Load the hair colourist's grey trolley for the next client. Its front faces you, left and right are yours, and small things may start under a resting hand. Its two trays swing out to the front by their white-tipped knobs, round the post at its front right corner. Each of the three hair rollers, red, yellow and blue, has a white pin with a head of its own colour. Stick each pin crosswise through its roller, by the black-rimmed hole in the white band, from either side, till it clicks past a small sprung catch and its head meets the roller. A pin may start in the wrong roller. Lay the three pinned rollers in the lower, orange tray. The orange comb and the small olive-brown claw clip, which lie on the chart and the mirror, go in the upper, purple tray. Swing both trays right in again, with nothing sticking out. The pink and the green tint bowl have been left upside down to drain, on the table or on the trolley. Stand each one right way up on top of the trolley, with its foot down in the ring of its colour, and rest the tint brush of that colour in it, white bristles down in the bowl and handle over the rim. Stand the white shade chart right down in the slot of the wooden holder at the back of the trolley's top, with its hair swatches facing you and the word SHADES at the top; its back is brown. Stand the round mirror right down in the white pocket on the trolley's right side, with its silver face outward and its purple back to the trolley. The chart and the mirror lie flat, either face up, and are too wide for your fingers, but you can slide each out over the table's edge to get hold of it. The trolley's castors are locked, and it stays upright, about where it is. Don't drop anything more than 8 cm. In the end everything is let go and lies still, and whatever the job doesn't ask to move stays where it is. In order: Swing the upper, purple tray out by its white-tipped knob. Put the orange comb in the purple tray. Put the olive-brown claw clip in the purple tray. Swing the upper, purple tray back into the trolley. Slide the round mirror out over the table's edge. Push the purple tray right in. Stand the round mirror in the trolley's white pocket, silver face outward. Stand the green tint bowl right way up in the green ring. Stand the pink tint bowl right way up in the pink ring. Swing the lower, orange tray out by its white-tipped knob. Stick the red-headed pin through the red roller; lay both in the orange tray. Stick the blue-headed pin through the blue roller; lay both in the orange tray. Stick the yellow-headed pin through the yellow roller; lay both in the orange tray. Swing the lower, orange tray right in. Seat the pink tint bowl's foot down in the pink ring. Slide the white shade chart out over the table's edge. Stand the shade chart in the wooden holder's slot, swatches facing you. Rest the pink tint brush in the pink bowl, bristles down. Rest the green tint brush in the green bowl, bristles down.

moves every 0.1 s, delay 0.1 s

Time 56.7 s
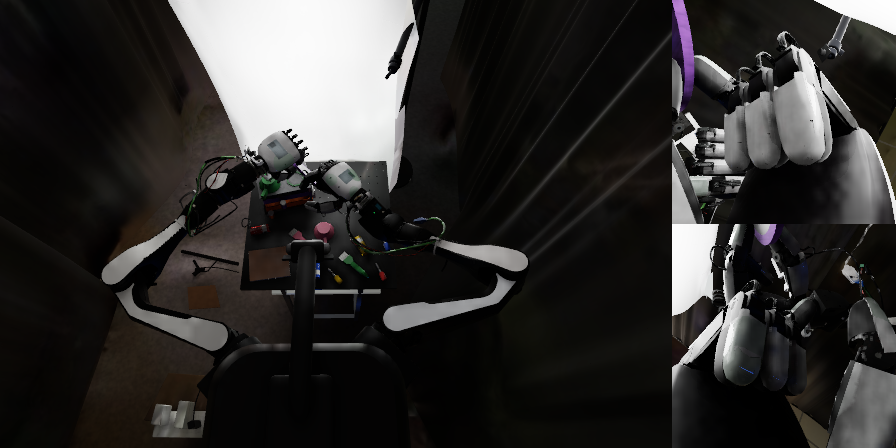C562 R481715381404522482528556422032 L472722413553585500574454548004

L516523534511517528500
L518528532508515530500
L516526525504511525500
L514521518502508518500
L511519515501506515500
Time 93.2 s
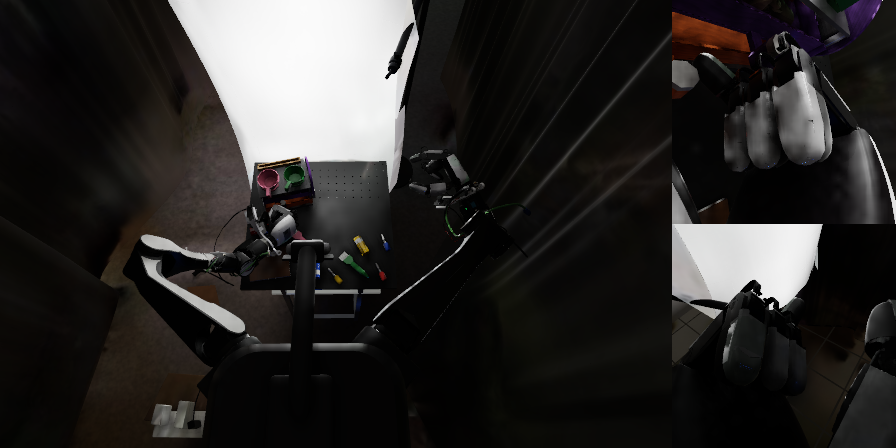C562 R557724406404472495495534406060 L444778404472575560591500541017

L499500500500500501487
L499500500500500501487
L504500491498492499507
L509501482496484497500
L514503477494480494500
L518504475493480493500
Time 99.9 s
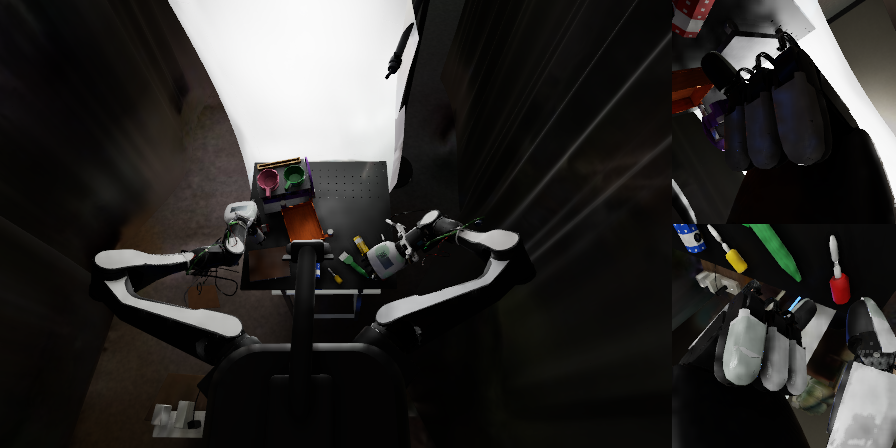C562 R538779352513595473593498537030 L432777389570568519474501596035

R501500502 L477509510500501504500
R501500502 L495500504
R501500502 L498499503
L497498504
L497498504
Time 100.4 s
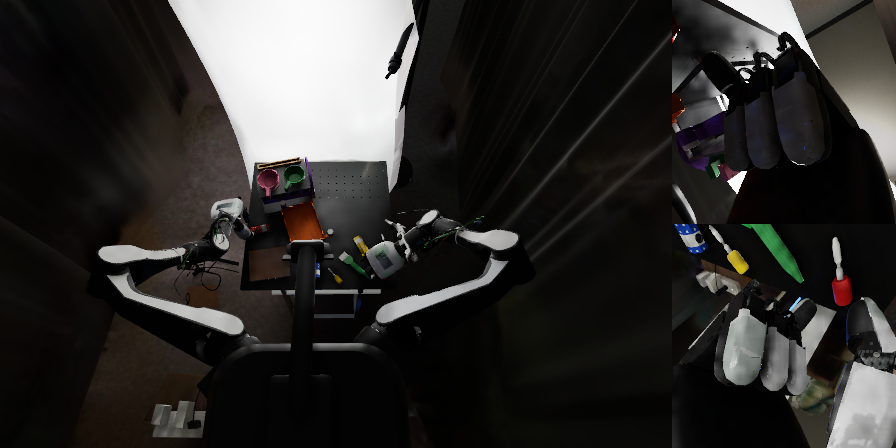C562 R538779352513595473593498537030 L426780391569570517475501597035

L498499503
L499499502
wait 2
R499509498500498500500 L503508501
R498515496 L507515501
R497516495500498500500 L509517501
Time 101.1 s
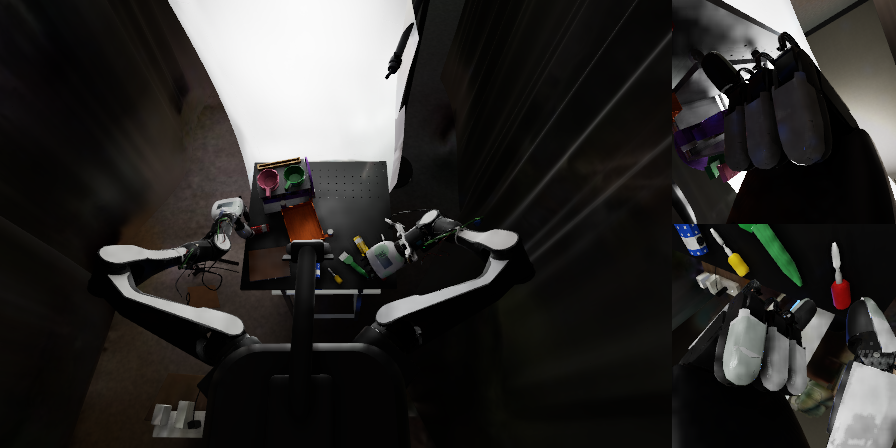C562 R538782353513596475593497538030 L427781393568570519474499597035

R497514494 L508516500
R498512496 L506513500
R499511496 L504511501
R499510497 L503509501
R499509497 L503509501
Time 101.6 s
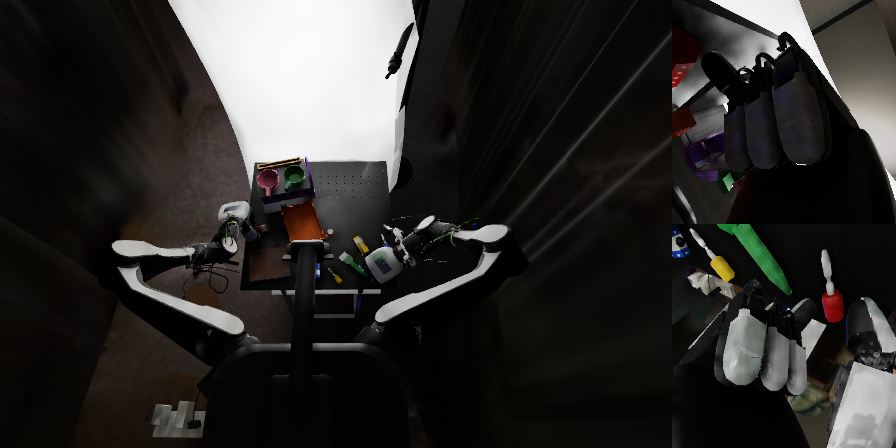C562 R537787351513596475592497539030 L431787393569570518475500597035

R499508498 L503508500
R499507498 L501505500500501500496
R499508498 L500503500
R499507498499499499472 L498501500500500501464
R499506499500499499473 L499501500500500501465
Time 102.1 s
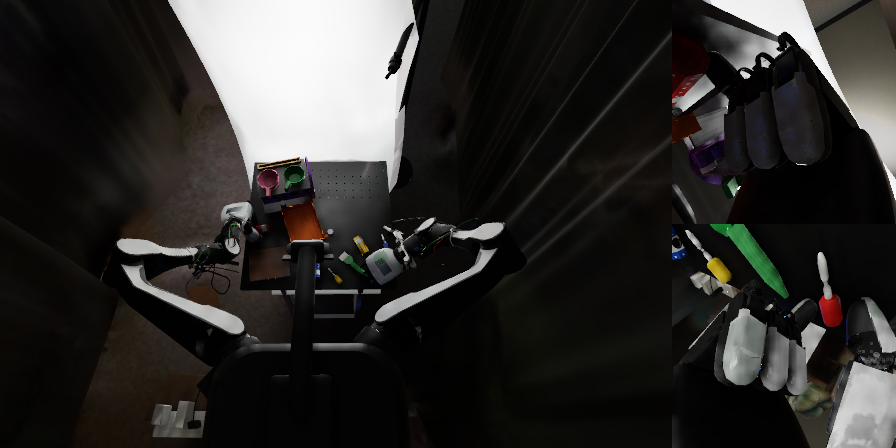C562 R537788351512596474592500539018 L431788393569570518476500597024

R501505501501499499485 L500501499500500500481
R501504500500499499489 L500501499499500500481
R501504500500500499489 L500501499499500500481
R501504501501500499489
R501504500
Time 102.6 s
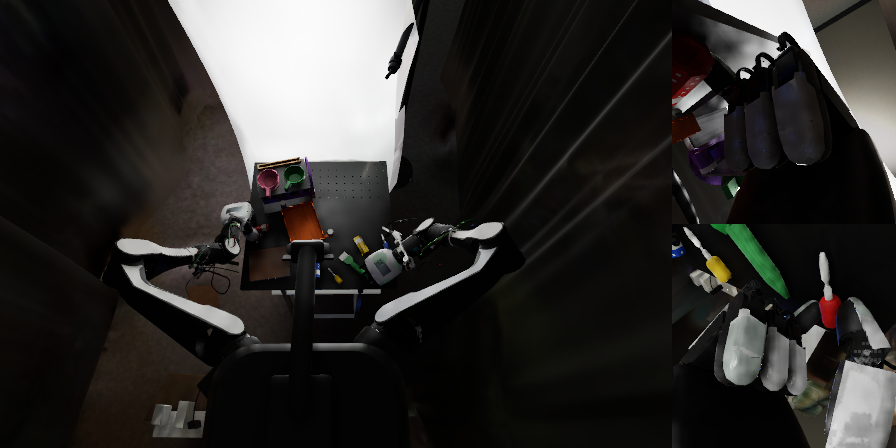C562 R537789351512596473592500539015 L431788393569570518475499597023

R501504500
R501504500
R501504501
R501504500
R501504500
R501504500
R501504500
R499483501500502500490 L505479497499498498490
R497462501500505501490 L510458494497495495490
R486447505498516509490 L526451488493490486490
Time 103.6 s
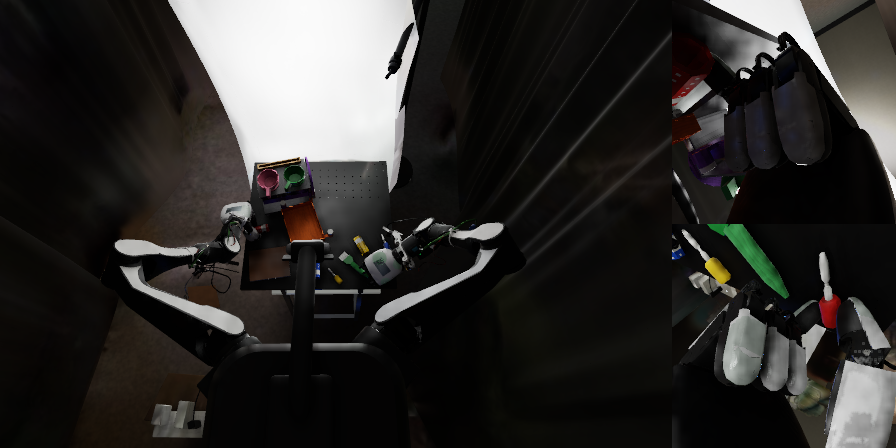C562 R536785350513595472593498537015 L433783391569570516473504596023

R477442507495527517490 L539454483489486479490
R473444507492531520490 L547460478485488476490
R472445506490530520490 L551461477484492475490
R472445505488529521490 L551461478483495474490
R471445505488528522490 L549461480482497475490
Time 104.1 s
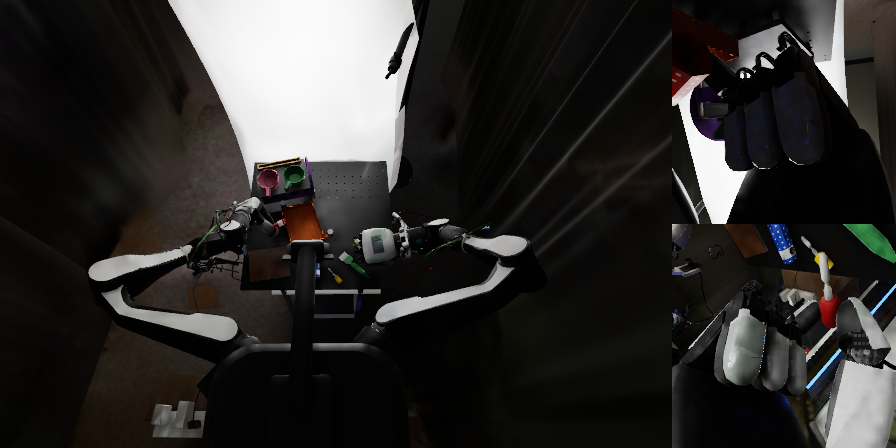C562 R521758353467587462594531488015 L455764382588544514467539586023

R471445506487527523490 L548461480479500477490
R470446505486525524490 L548462480478504478490
R471447505484523526490 L550462481477507478490
R471447505483522528490 L550462482476509479490
R470447506482520530490 L550462482474511479490
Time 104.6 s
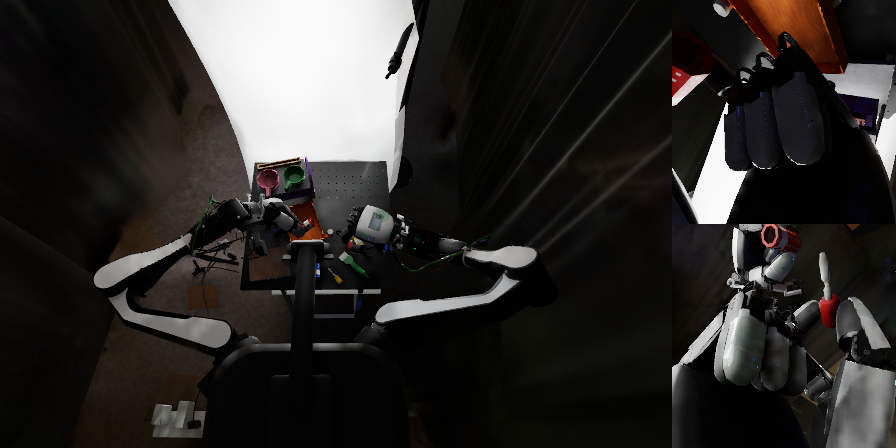C562 R507734356422553466562553442015 L478746372599510495496576565023

R469447505482517532490 L551463482474513480490
R470450505481513532490 L532477490485508488490
R472453505481510533490 L514492497495503496490
R483480508488505522490
R494505510494501511490 L498501501
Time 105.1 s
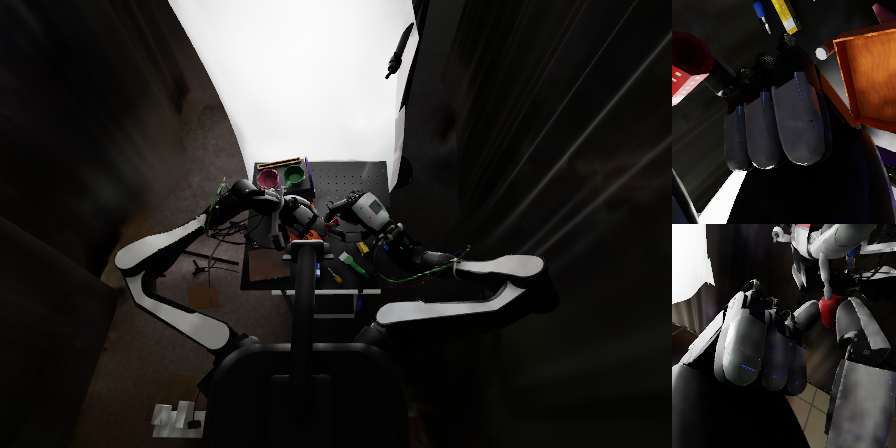C562 R495713358403500476521551417014 L492736367598489483518587546023

R499510507497500504490
R499504503
R499498500
R500497500
R500497501
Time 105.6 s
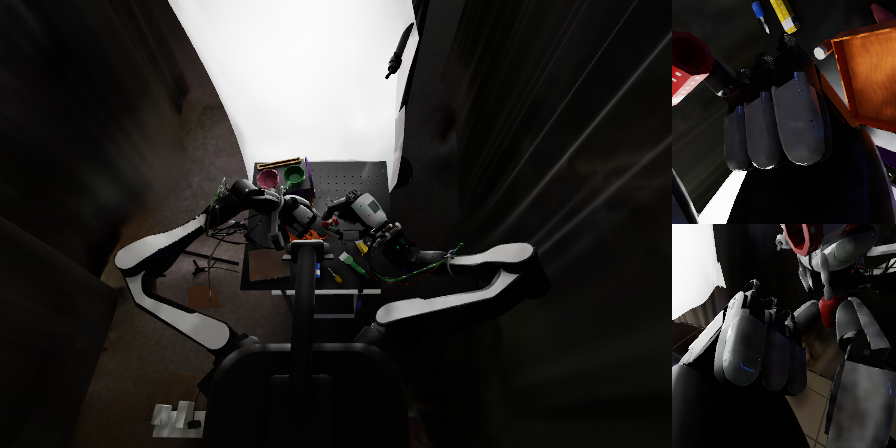C562 R495717361403498476520548415014 L491736367598489483518587546023

R500497501
hold
hold
hold
hold
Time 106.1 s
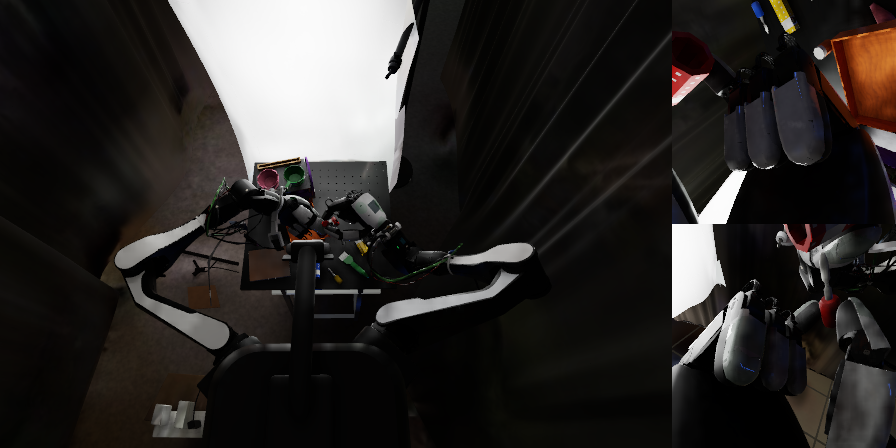C562 R494717361403498476520549415014 L491736367598489483518587546023

hold
R501502499499501499490
R502504499498502498490
R503506501498502498490
R503507503
R503507504
R503507504
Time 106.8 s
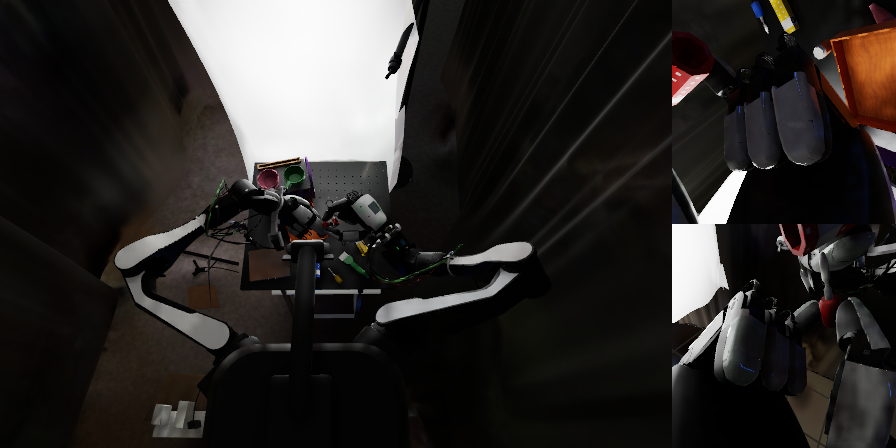C562 R495718361403498478519547414014 L491736367598489483518587546023

R502508504
R501507503
R501505502
R500503501
hold
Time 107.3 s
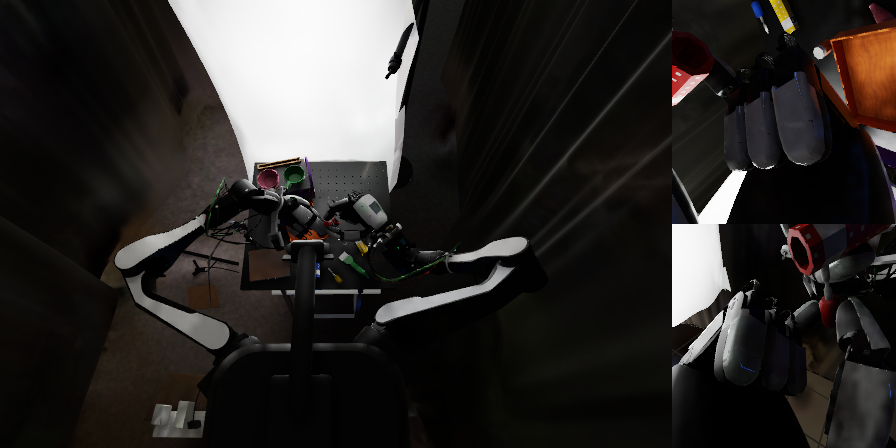C562 R496720362402498478518547413014 L491736367598489483518587546023

hold
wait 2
R502505503
R503509505
R503512506
R503512506
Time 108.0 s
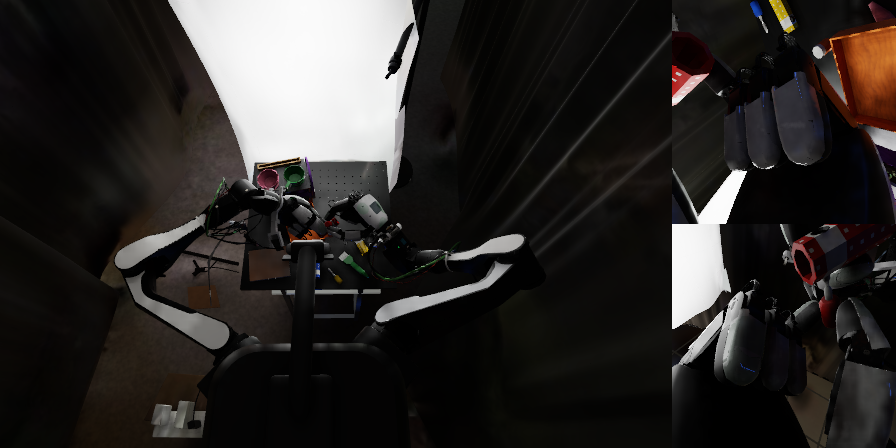C562 R496722364403498478519547414014 L491736367598490483517587547023

R503513507
R504515509
R503511507
R502509505
R503511506
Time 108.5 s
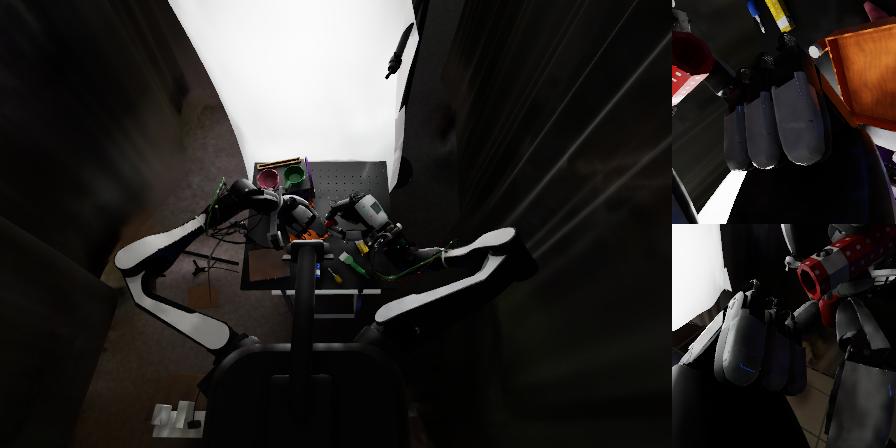C562 R497725365403496477519548414014 L490737367598491483516587546023

R504512507
R505512507
R504511506499502497490 L501498500
R504510506499502496490 L501498500
R503507504498502496490 L501498500
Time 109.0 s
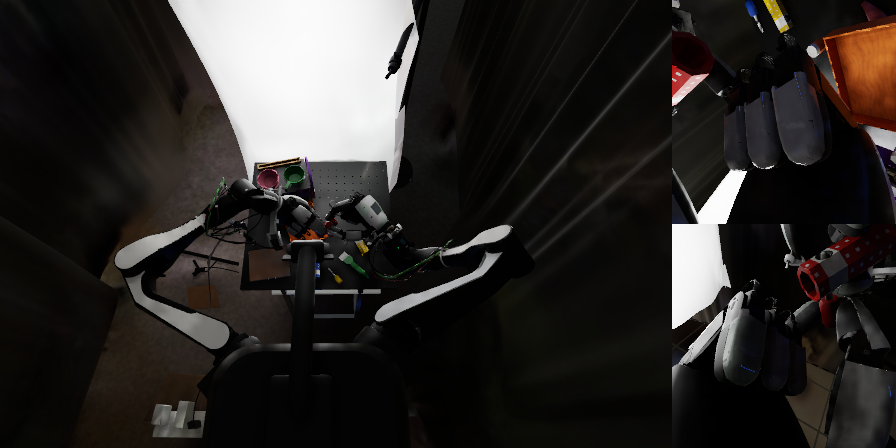C562 R496726365403494476518550415014 L490737368598491484516587546023

R503504503498502496490
R503505503498502496490
R503506504499502496490
R503507504499501496490
R503507503499501497490
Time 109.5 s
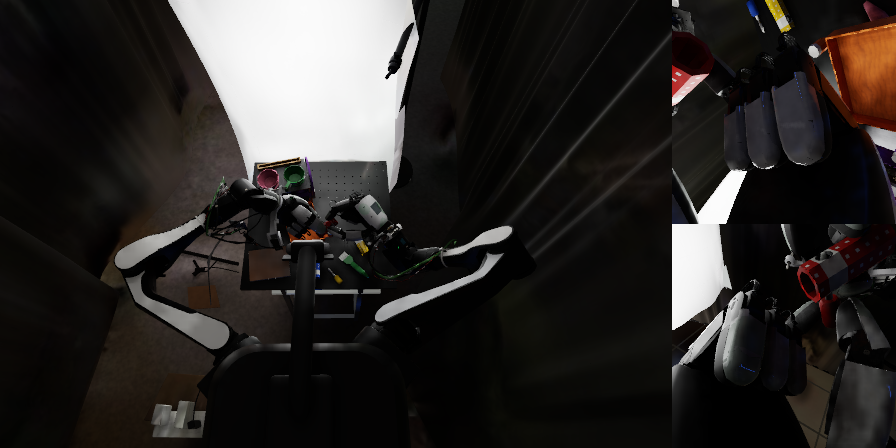C562 R496726365403495476518549415014 L490737368598490484516587546023

R503506503499502497490
R503507504499502497490
R503506503499501497490
R503505503499501497490
R502505503
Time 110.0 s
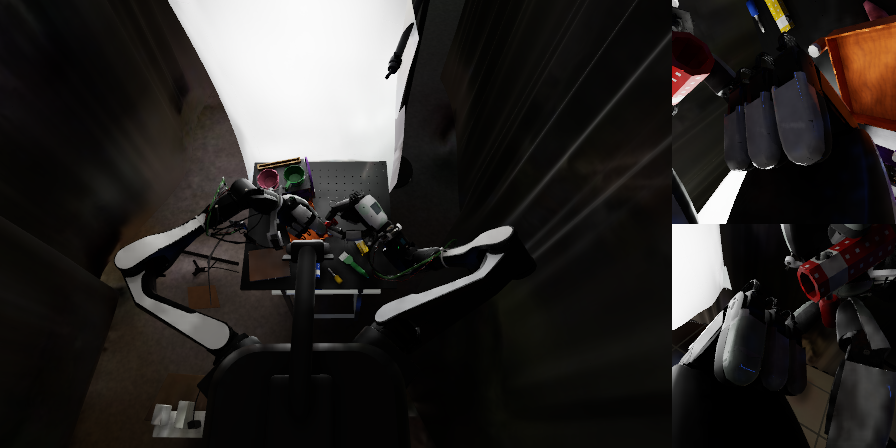C562 R497726365403495476518549415014 L490737368598491483516587546023

R502505503
R502504503
R502504503
R503508505
R504512507
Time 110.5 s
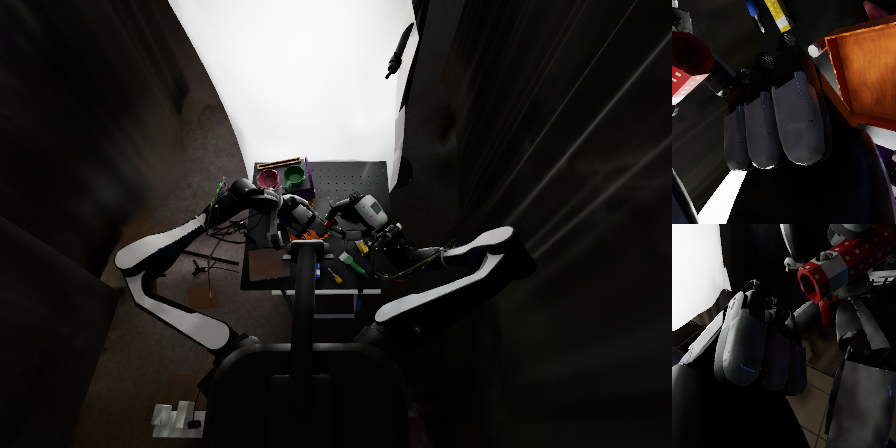C562 R496726366403496476519549415014 L490737368598491483516587547023

R505515508
R506517509499502498490
R506515509499502497490 L501498500
R505513508498502496490 L501498500
R503509506498502496490
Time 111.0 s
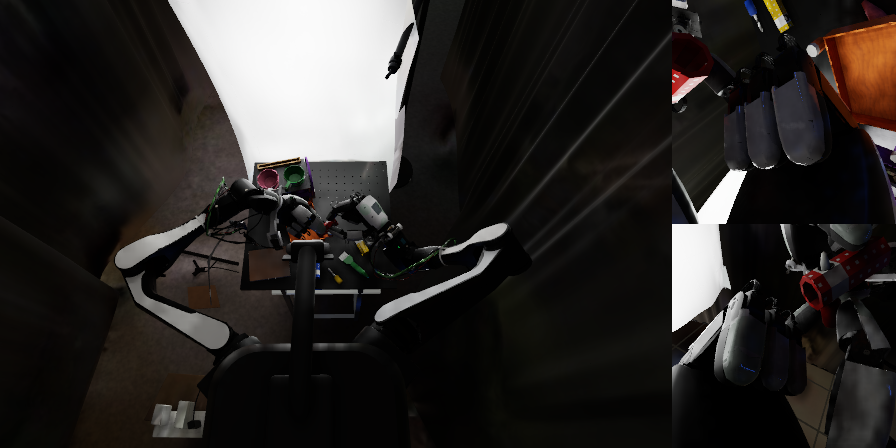C562 R497728367403494475519550415014 L490737368598491484516587546023

R502503502499503496490
R500496499499503496490
R501497500499502497490
hold
hold
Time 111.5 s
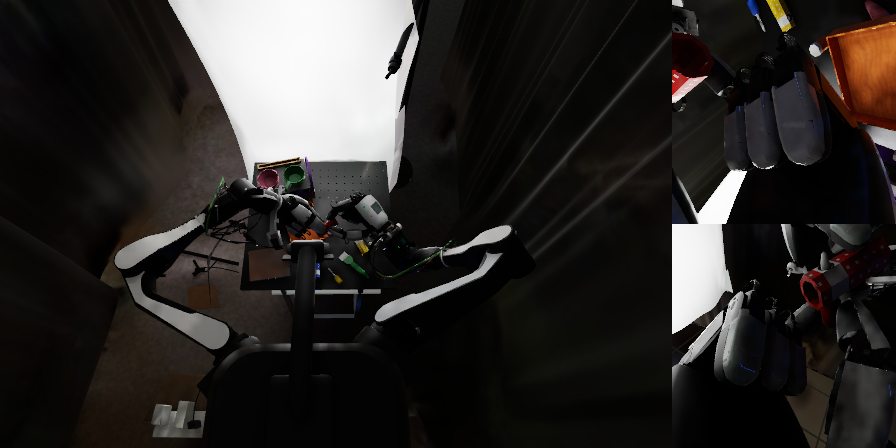C562 R497727367403496477518548414014 L490736368598490484517587546023

R501502500 L500502500
R501502500
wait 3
R500501500499500500530
R500500500500500500530
R498486493500500500521
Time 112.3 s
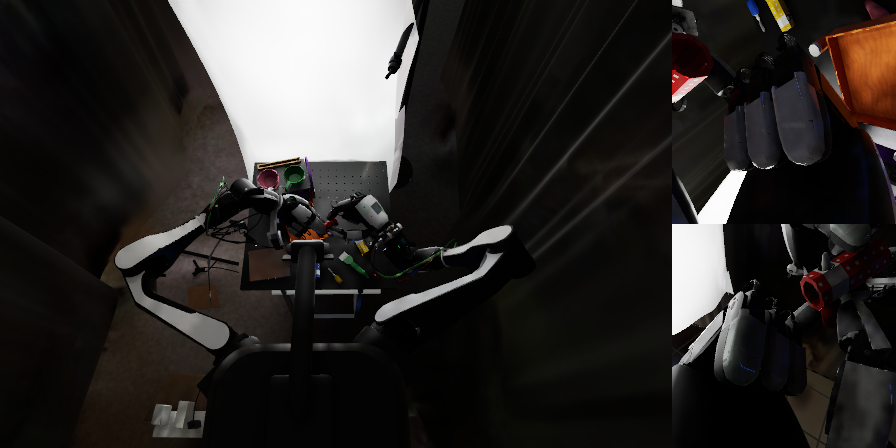C562 R498730367402500479519546413024 L491736368598489483517587546023

R493466484501499503514 L499503500
R506458486502499503509 L496508505515504503490
R521457492502499503507 L494513510530508505490
R532460499503501501506 L494514512536509505490
R534460500504501500505 L494514511536510505490
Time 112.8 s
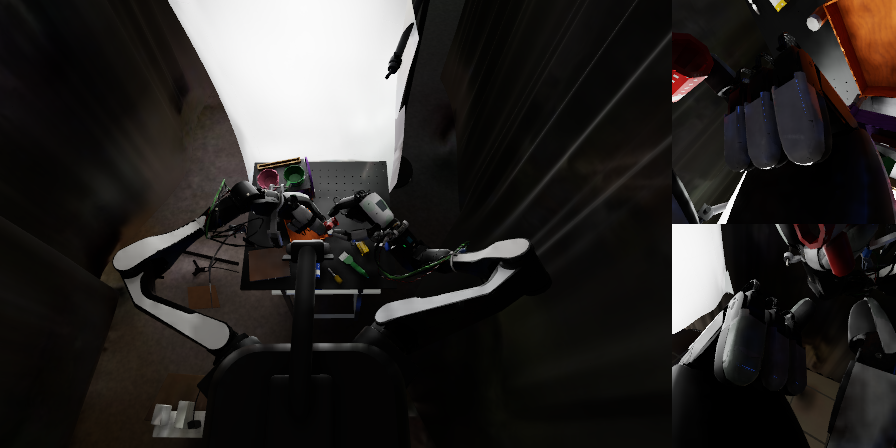C562 R503717364403497478519543412033 L490739371597502474518569570023

R522473499505501499505 L493515510536512506490
R509486499505501499505 L493516510535513507490
R500493497502499501505 L493515511534515508490
R497494495501498502505 L493516511533516509490
R497494495501498503505 L493516511532518510490
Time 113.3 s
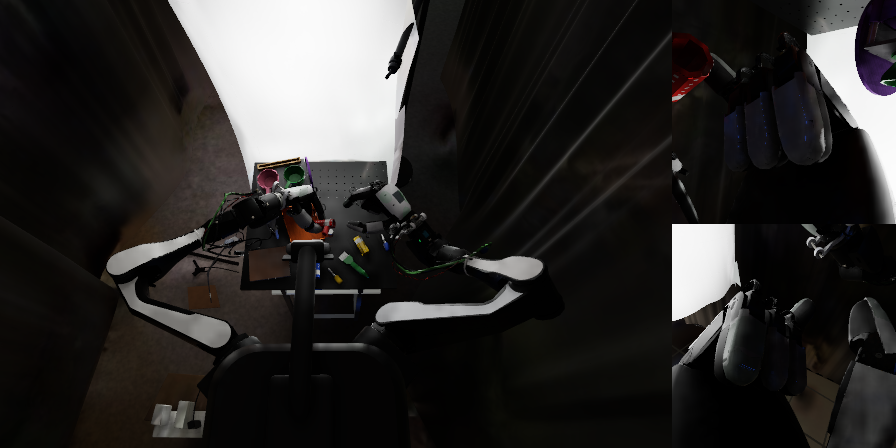C562 R509711365402501480518545413033 L487746377586534462532521592023

R497494496502498503505 L492517511532520511490
R497496497501498502505 L496511510530521511490
R498498498 L497507510530523513490
R499499499 L497509511529526511490
L497513511527530510490
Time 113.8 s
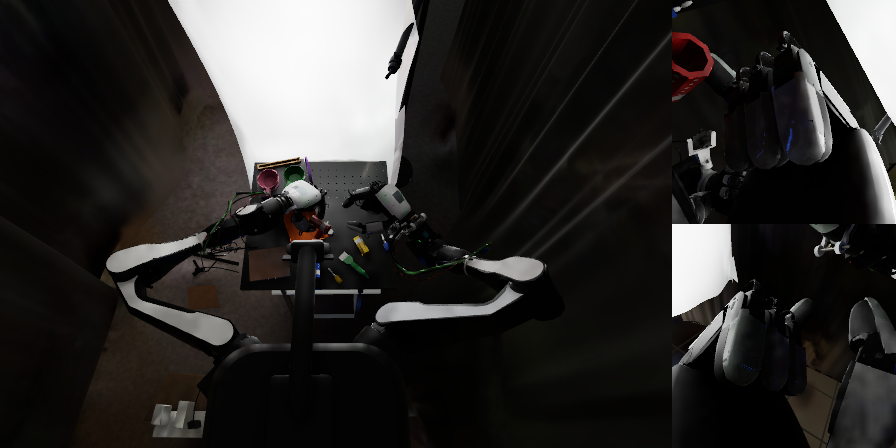C562 R509710364402499479518547413033 L485750381560570462566484574023

L492521513524527512490
L488526514523524515490
L491523513521523516490
L494518511521524516490
L495515512521524517490
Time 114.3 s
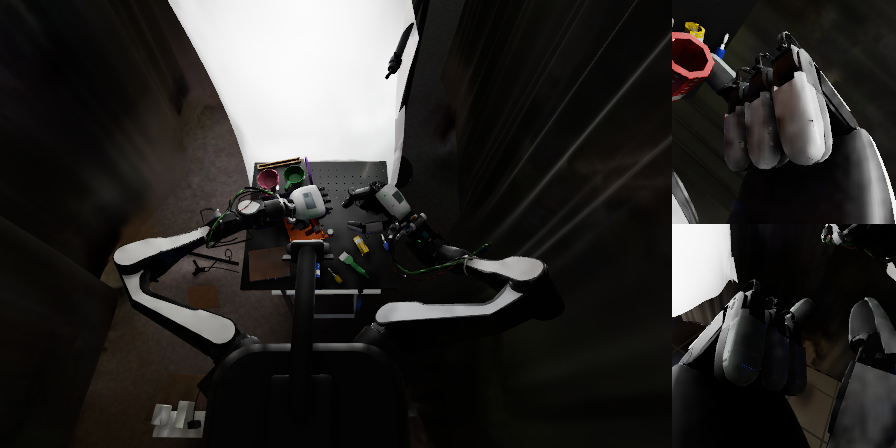C562 R509710364402499478519546413033 L481759387524594477594484531023

L495515512520524518490
L497510508512515511490
L500504504504505504490
L500501502
L500500502
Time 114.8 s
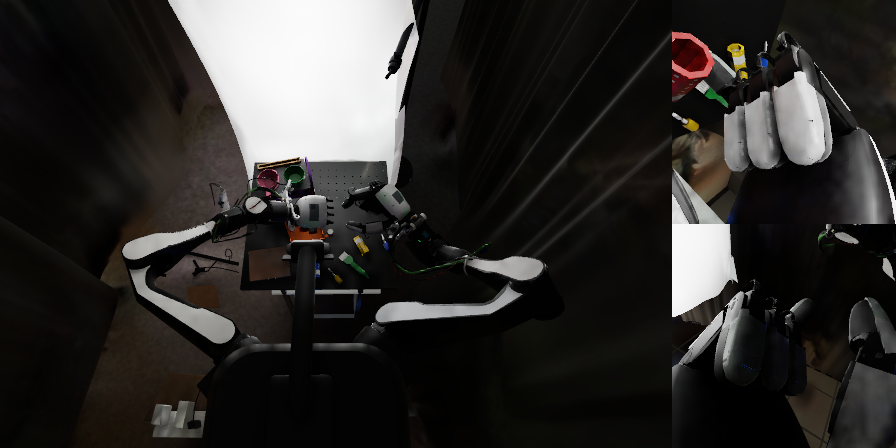C562 R509710364402499478519546413033 L480763389505599489600496508023

L499501502
L499501502
hold
L499508501499500501490
L500514501498501502490
L500516501498501503490
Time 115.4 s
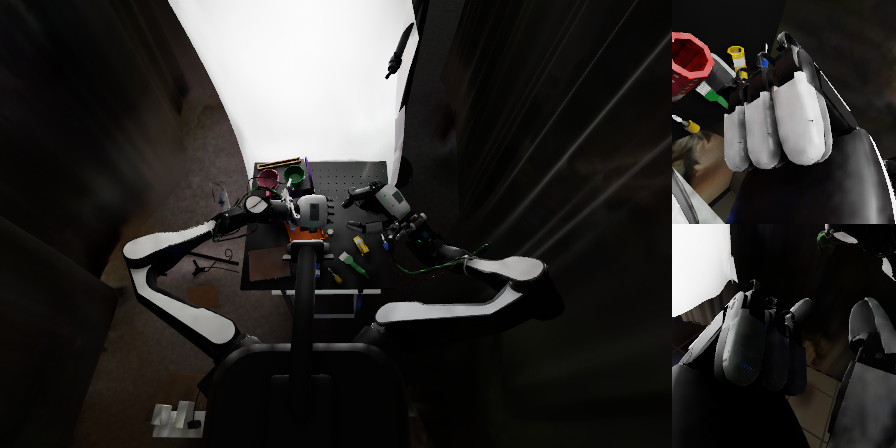C562 R509710364402499478519546413033 L480765391504599489600497508023

L500512500
L501509499498501501490
L501508499
L501509500499501501490
L502509498
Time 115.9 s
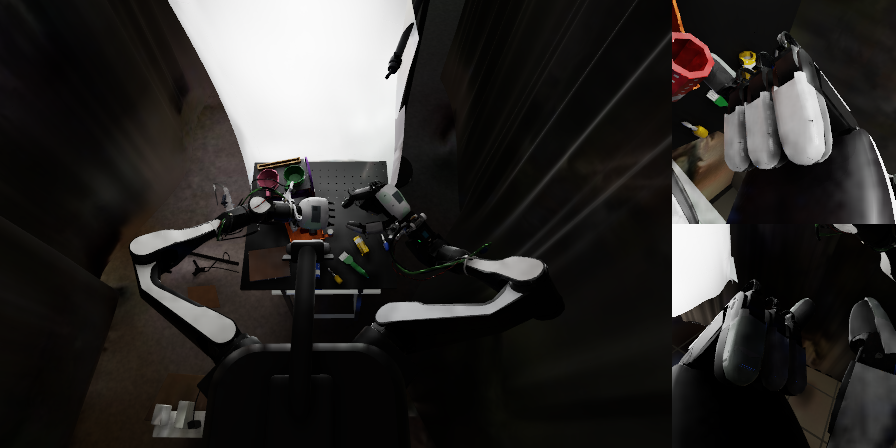C562 R509710364402499478519546413033 L480770391501599487600500507023

L502509498499500502490
L501508498
L501504500
hold
hold
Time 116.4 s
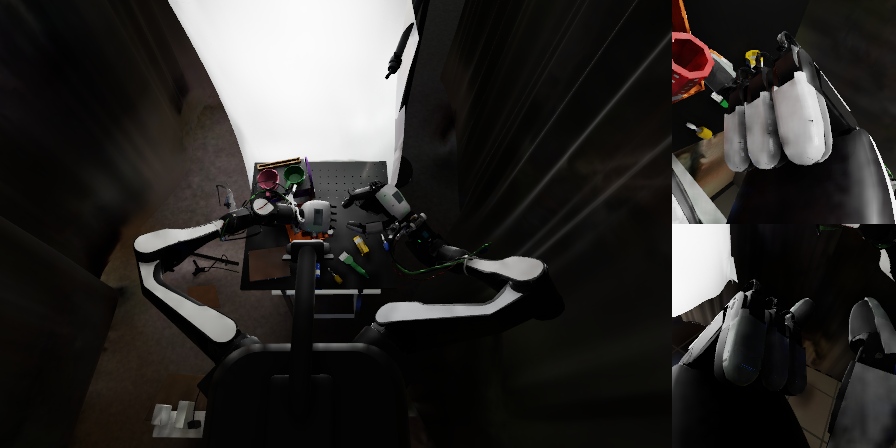C562 R509710364402499478519546413033 L481772389500599486600501506023

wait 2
R510520504508491491500 L500501500499500500514
R520540508515482482500 L500500500499500500513
R526552513518478477500 L500480500500501500508
R526554513518477477500 L500460499500500499505
R525554512519476478500 L500463481502499488506
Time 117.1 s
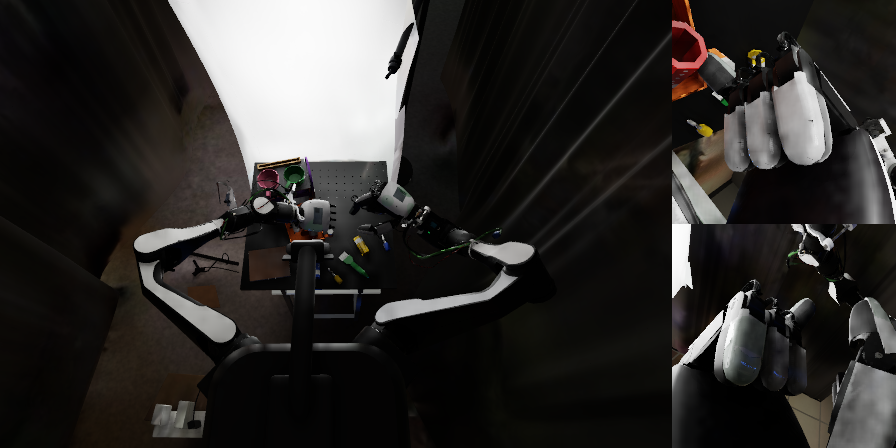C562 R518727367416532457554554435033 L481767389500599483600502507025

R524553512518476478500 L498480459503498477506
R523553512518477478500 L492514441492491483507
R523553512519476478500 L491532441488486489507
R523552512518476478496 L493546444485485497506
R522552512518476478500 L494557445483486503505
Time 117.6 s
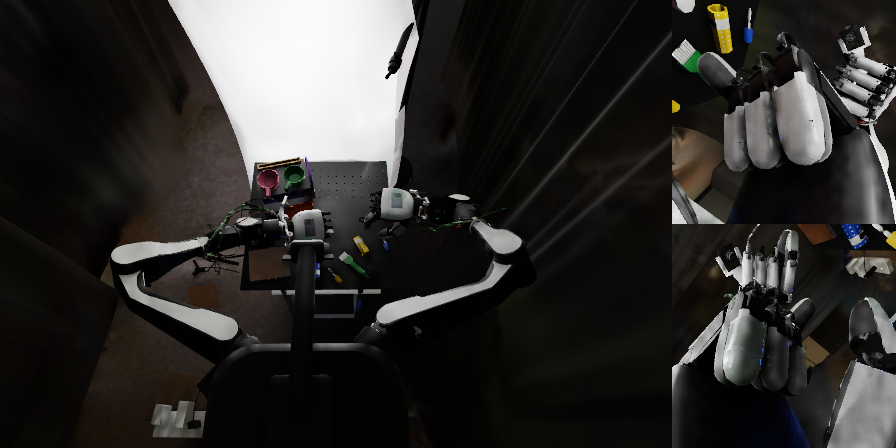C562 R531752372456574448590540481033 L482767374523597488597478514029

R522552512518476478500 L496544459485491504500
R522551510517476478500 L499525473489495502500
R522551510517477477500 L503507488496499500500
R522551510517477477500 L504498497
R512532506510486486500 L502499499
